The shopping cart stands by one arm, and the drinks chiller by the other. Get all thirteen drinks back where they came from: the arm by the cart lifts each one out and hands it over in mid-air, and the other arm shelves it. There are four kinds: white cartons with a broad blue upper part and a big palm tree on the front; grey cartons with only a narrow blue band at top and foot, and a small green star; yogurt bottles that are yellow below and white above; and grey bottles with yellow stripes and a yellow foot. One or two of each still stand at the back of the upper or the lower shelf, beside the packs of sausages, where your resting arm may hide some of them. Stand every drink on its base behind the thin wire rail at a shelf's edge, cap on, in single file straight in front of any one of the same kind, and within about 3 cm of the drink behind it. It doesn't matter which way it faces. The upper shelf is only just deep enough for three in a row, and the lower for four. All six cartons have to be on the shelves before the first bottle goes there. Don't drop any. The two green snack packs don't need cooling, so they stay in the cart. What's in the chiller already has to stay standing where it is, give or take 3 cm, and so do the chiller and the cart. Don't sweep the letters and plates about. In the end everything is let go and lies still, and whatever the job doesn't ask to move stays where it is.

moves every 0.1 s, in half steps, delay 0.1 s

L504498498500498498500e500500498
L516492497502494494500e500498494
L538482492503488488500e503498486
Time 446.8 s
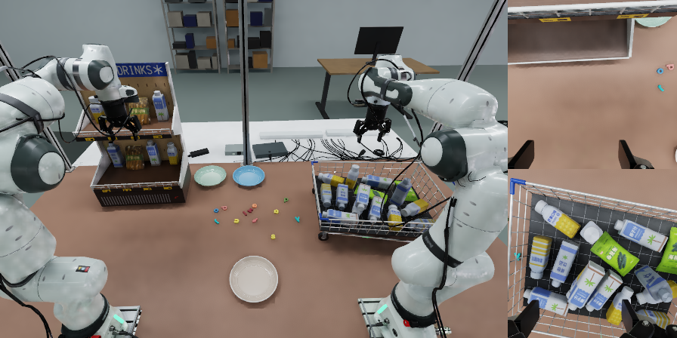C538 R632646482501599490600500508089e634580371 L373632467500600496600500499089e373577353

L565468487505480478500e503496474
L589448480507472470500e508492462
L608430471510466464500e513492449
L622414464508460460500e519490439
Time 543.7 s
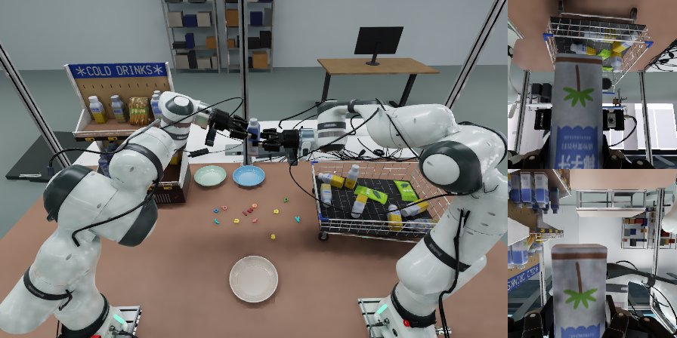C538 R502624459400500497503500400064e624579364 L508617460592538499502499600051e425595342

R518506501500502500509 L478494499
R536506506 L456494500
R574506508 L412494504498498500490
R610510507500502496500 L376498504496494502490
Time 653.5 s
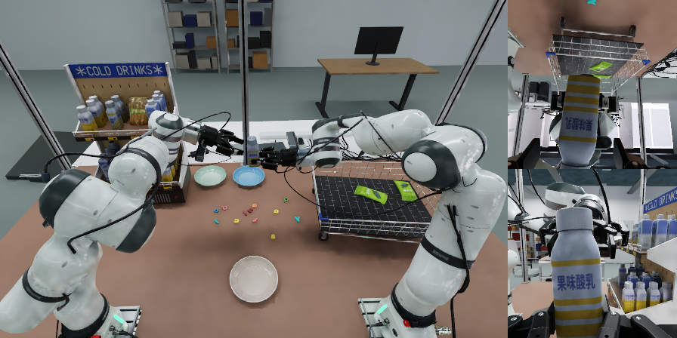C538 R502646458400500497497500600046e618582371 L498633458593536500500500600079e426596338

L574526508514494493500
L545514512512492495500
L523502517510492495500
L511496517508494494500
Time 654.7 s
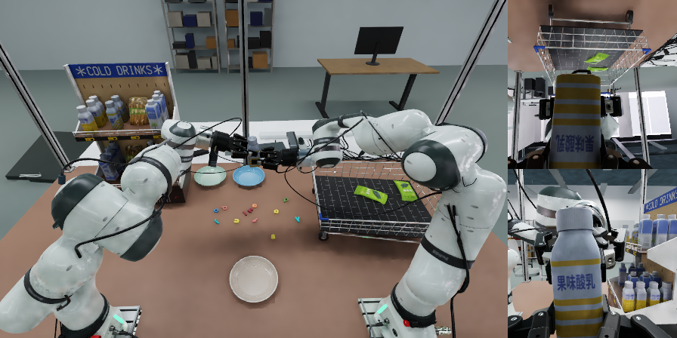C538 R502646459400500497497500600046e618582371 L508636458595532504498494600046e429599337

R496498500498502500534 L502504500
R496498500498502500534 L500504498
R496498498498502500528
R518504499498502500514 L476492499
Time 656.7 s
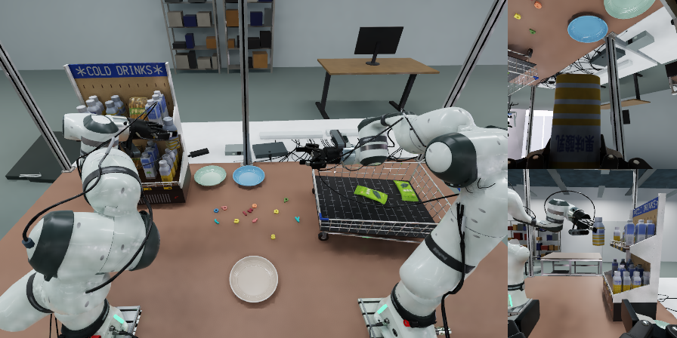C538 R548646462400500497497500600089e633579365 L420621474565541564432495573046e430601324

R509496484 L296502528484436503490
R508496492 L296502528486436501490
R506498498 L298500528488436499490
R504502504 L298500526490438498490
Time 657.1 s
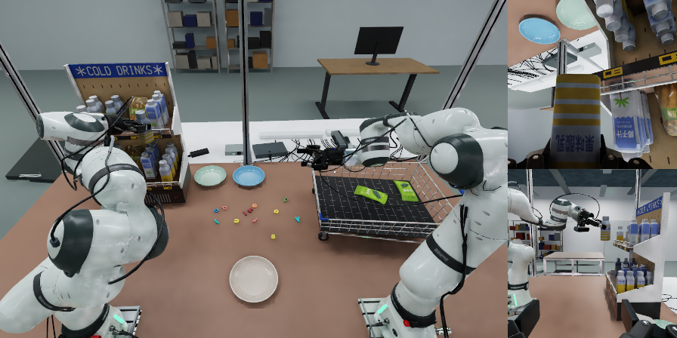C538 R549646459400500497497500600089e634578363 L390617480542542581412496548046e433604330

R502504506 L300496528492438496490
R500504506 L304494534494440496490
R498504504 L310492541498440494490
R498504504 L337492556500450492490
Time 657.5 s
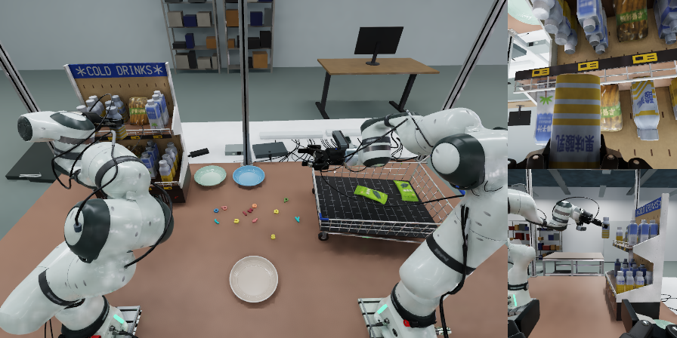C538 R549646459400500497497500600089e634578363 L361614483515540590402496518046e434605339

R498504504 L362494569502458492490
R498504504 L407498593500472492490
R498504504 L440500615499484490490
R498504504 L464500626499494490490
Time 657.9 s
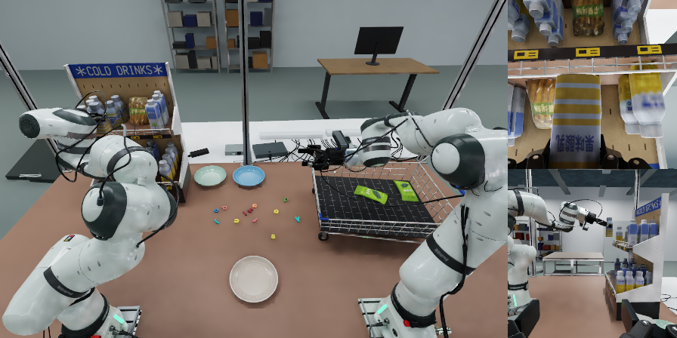C538 R550646459400500497497500600089e634578363 L343613492495538592400495497046e433606353

R498504504 L474496627499498490490
R498502504 L475492603500500490490
R498502504 L478486581500500490490
R498502502 L479484551500500490490
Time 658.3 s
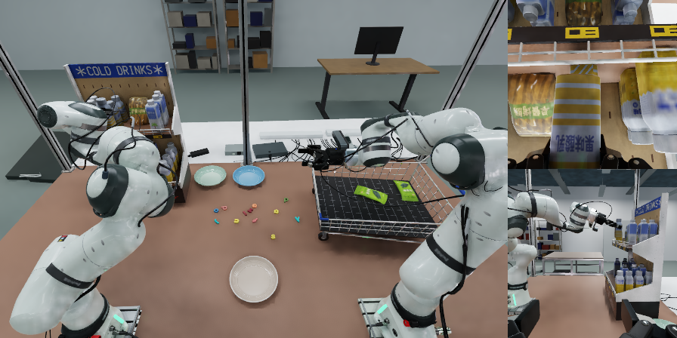C538 R550646459400500497497500600089e634578363 L341615509493539592400495495046e428606365

R498502502 L485482529502500490490
R498502502 L485484515502500490490
R498502502 L488488507500500490490
R498502504 L488490507500500490490
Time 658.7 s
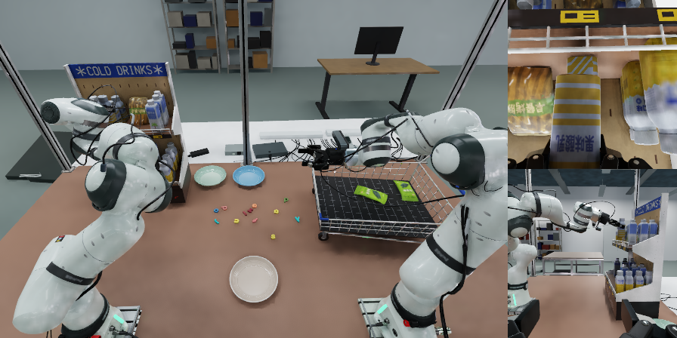C538 R550646459400500497497500600089e634578363 L340614513494539592400495495046e426606369

R498502504 L488490505500500490490
R498502504 L488492505500500492490
L488494503500502494490
L492498502
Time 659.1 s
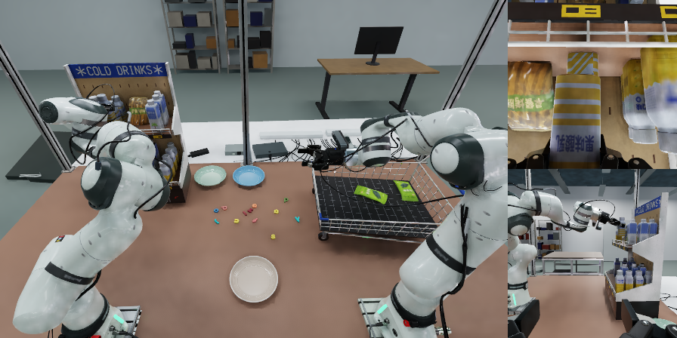C538 R550646460400500497497500600089e634578363 L339613514495538592400499495046e424604369

L496502500
L500506500
L504506498
R498498498 L504506498
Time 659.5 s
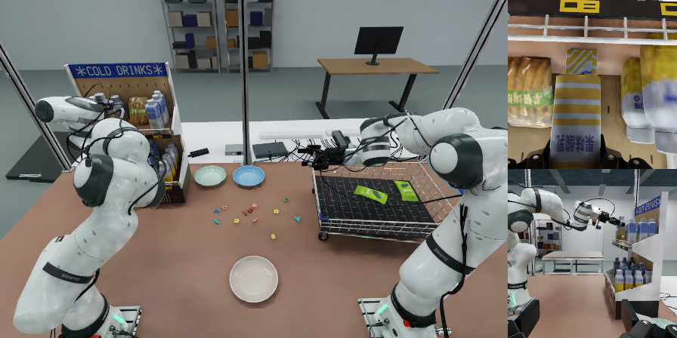C538 R549646460400501497497500600089e634578363 L338612514496538592400501495046e422601368

L502504498
hold
hold
hold
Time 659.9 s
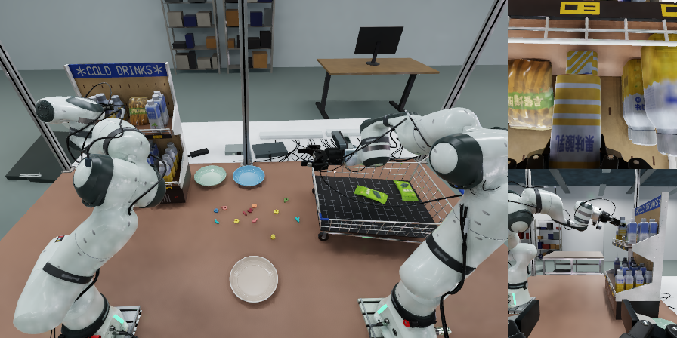C538 R549646460400501497497500600089e634578363 L338613514496539592400501496046e422601368

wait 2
L500502496
L498504496498498500490
L498524496
L498544498496496500490
L496570496
L494586496
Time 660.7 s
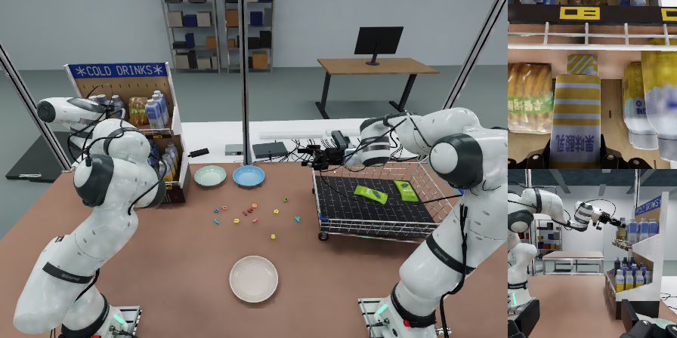C538 R549646460400501497497500600089e634578363 L339616514496540592400500496046e422602369

L494574496
L494554496
L494528498506496500490
L494510498506496500490
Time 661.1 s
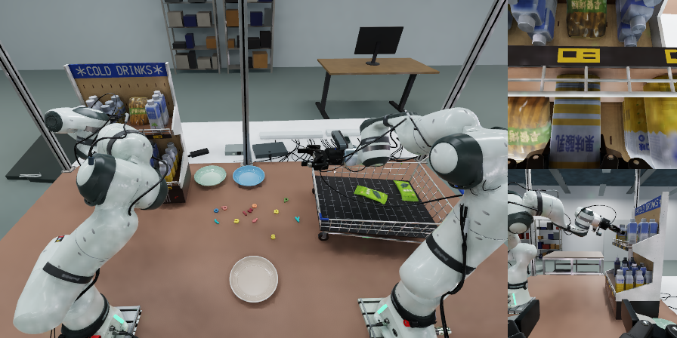C538 R549646460400501497497500600089e634578363 L339626514496542591400500496046e423603369

L494508498
L494508498
L494508498
L494508498
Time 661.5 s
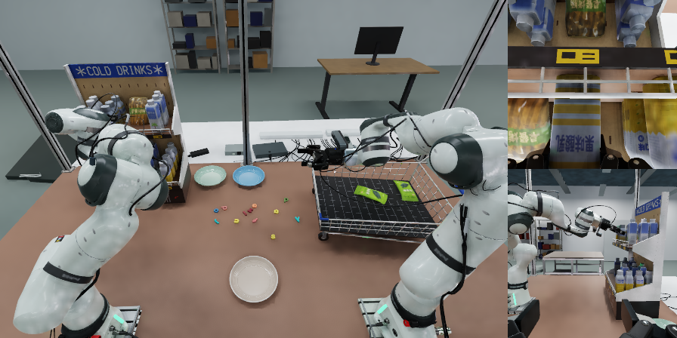C538 R549646460400501497497500600089e634578363 L339626514495542591400499495046e423603369

L496508498504498500527
L496508498502498500527
L498506498500500500527
L498506496498500500521
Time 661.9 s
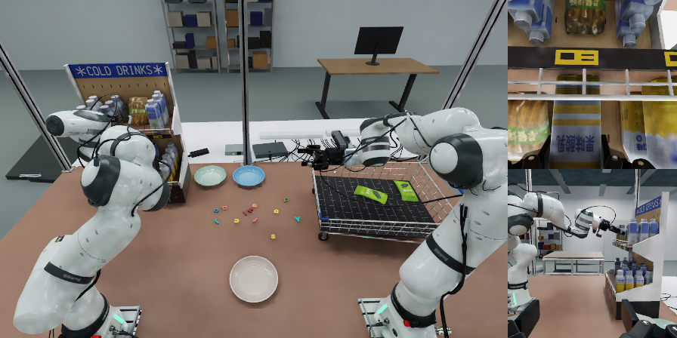C538 R549646460400501497497500600089e634578363 L338627514494540592400500494059e424604369

L501492476500500498507
L504480454
L510464418
L519456391
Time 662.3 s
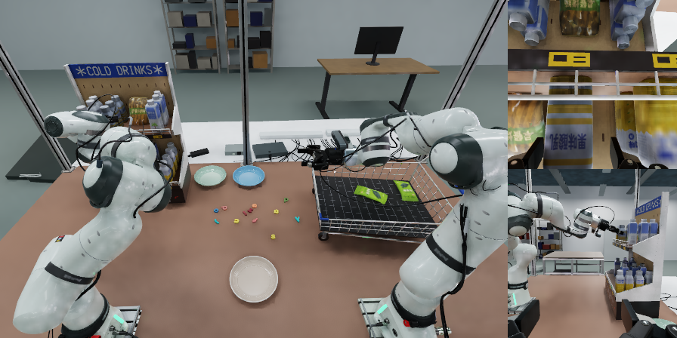C538 R549646460400501497497500600089e634578363 L336625511492539592400499492073e426605368

L526466385496506498500
L526484389492506498500
L521504395490506496500
L517518399490504496500
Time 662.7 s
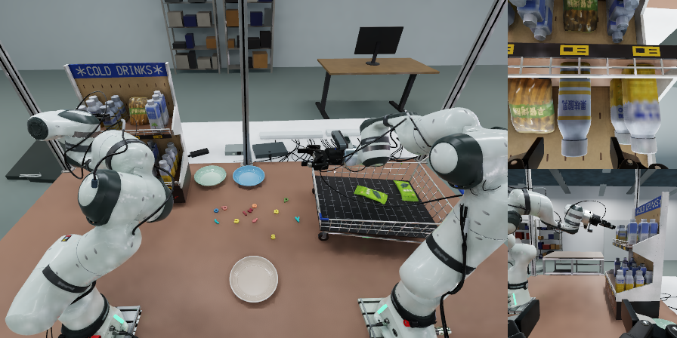C538 R549646460400501497497500600089e634578363 L338616496492536593400498493073e430604356

L515526405490504496516
L514532413488502495516
L513534435488502495515
L512534457488502495500
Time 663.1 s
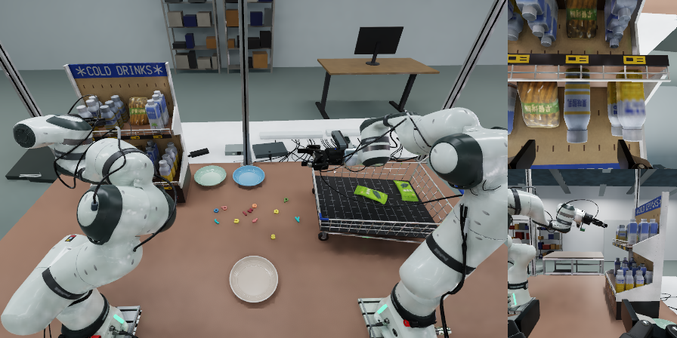C538 R549646460400501497497500600089e634578363 L338615484493535593400498493088e434606348

L511534475488504495500
L509532484488504495500
L507530488488504493500
L506530490488504493500
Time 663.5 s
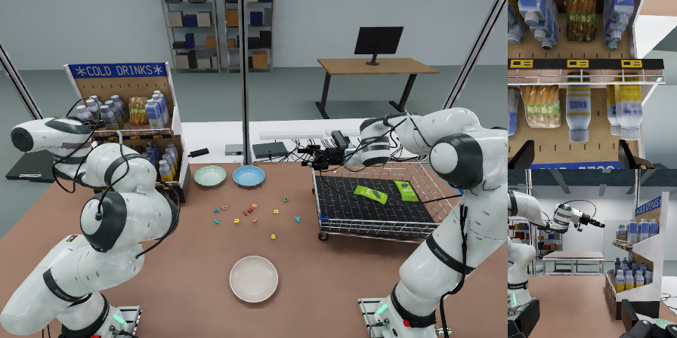C538 R549646460400501497497500600089e634578363 L339615481492535593400497493089e436607345

L506530490488504493500
L504526492490502494500
L504518494494502496500
L504510498
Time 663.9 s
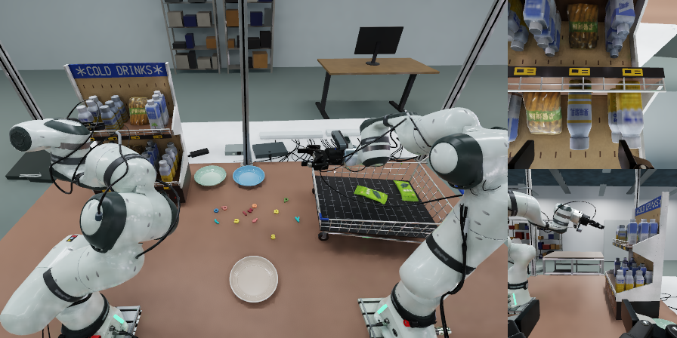C538 R549646460400501497497500600089e634578363 L339618480494539592400499493089e436607345

L504504500
hold
hold
L498500504
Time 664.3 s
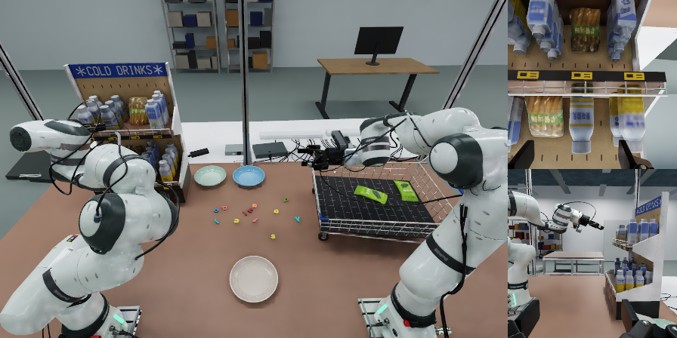C538 R549646460400501497497500600089e634578363 L340619479494540592400499494089e436607344

L498500504
L498500504
L498500504
L500498504
L500496504
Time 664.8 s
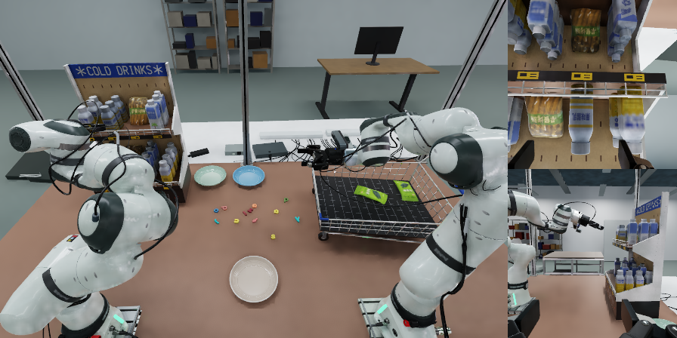C538 R549646460400501497497500600089e634578363 L340619479495540592400500494089e436607344

L500496504
L500496504
L500496504
L500496504
L498496502
hold
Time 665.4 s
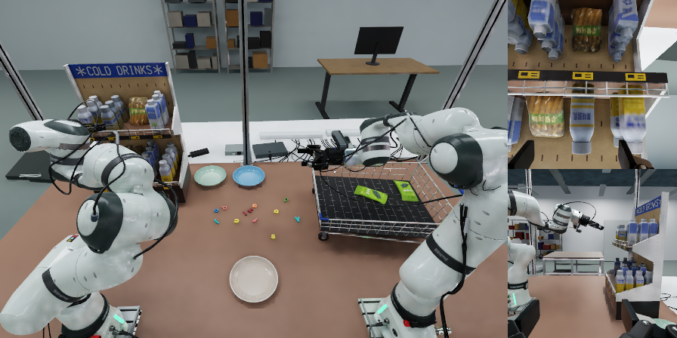C538 R549646460400501497497500600089e634578363 L340619480495540592400501494089e435606344

hold
hold
hold
hold
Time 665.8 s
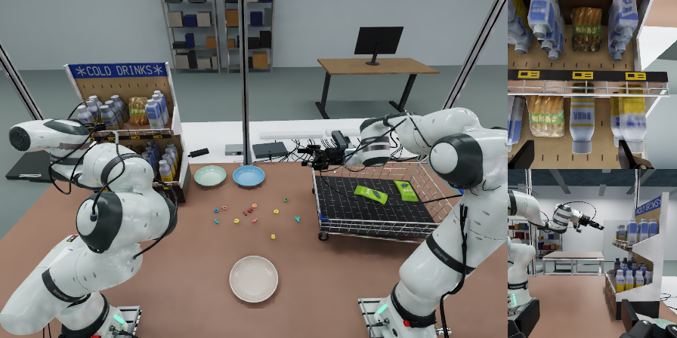C538 R549646460400500497497500600089e634578363 L340619480495540592400500495089e435606344

hold
hold
hold
hold
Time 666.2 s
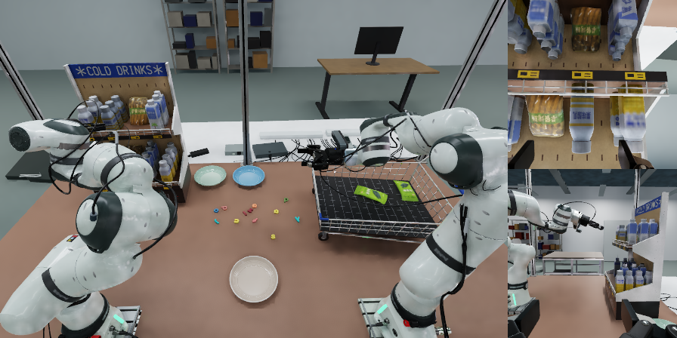C538 R549646460400500497497500600089e634578363 L340619480495540592400500495089e435606344

done
